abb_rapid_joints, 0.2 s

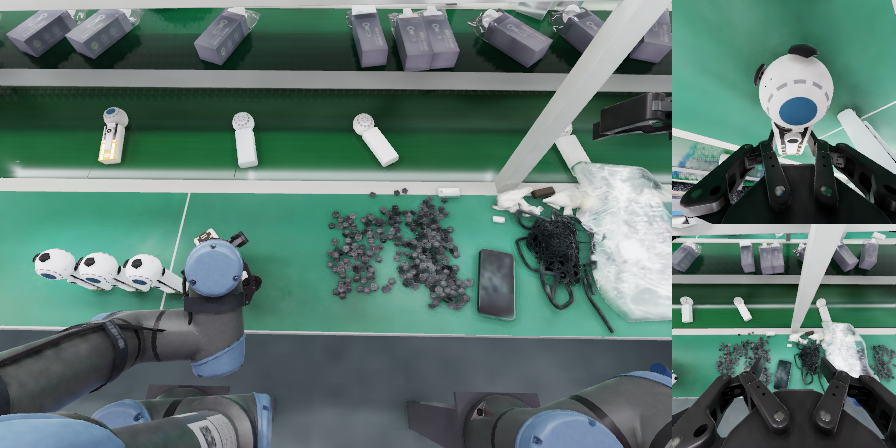R joints -71 -55 -112 -77 81 16, 377 -363 416, 47 -1 -88, 0 -100 1, 88. L joints -86 -89 -158 4 108 -213, 347 283 49, 39 35 -85, -65 76 1, 51. Camera 77 0 752, 44 2 -90, 2 -100 -1
T_ROB_R: MoveAbsJ [-71.3,-54.7,-111.6,-77.4,80.9,15.9], vmax, fine, tool0;
T_ROB_R: g_MoveTo 87.6;
T_ROB_L: MoveAbsJ [-85.9,-89.2,-158.5,3.6,108.1,-212.8], vmax, fine, tool0;
T_ROB_L: g_MoveTo 50.5;

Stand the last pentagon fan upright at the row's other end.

T_ROB_L: MoveAbsJ [-85.8,-84.4,-157.5,-2.0,108.1,-212.5], vmax, fine, tool0;
T_ROB_L: g_MoveTo 9.8;
